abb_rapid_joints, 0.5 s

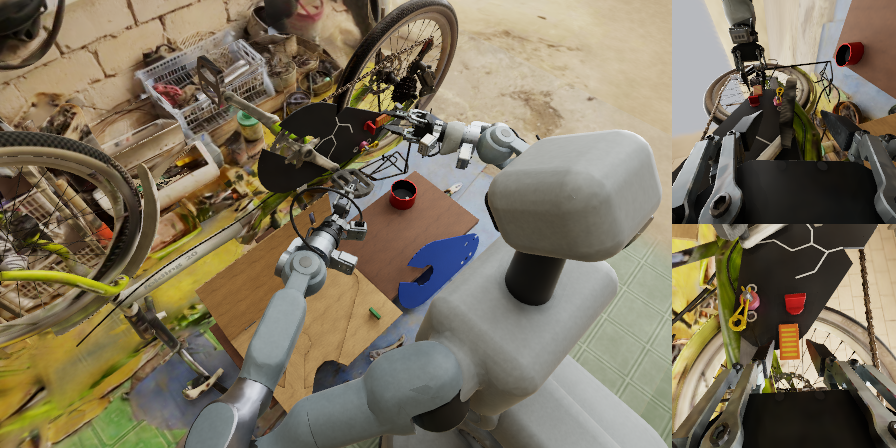R joints -76 38 44 116 -32 16 -12, 543 -267 603, 88 48 1, -1 -1 100, 47. L joints 4 -30 47 -119 28 -5 7, 456 -61 545, 42 -88 -21, 0 23 -97, 79. Camera -18 423 1436, 41 -36 -84, -67 -74 0
T_ROB_R: MoveAbsJ [-76.1,37.8,43.5,116.1,-31.7,16.3,-11.8], vmax, fine, tool0;
T_ROB_R: g_MoveTo 46.9;
T_ROB_L: MoveAbsJ [4.0,-30.4,47.3,-119.3,28.1,-5.1,7.0], vmax, fine, tool0;
T_ROB_L: g_MoveTo 79.2;

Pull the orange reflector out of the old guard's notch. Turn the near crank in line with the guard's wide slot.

T_ROB_R: MoveAbsJ [-76.1,37.7,43.5,116.1,-31.7,16.2,-12.0], vmax, fine, tool0;
T_ROB_R: g_MoveTo 47.9;
T_ROB_L: MoveAbsJ [5.2,-34.1,45.7,-117.5,29.1,-4.3,8.8], vmax, fine, tool0;
T_ROB_L: g_MoveTo 80.0;
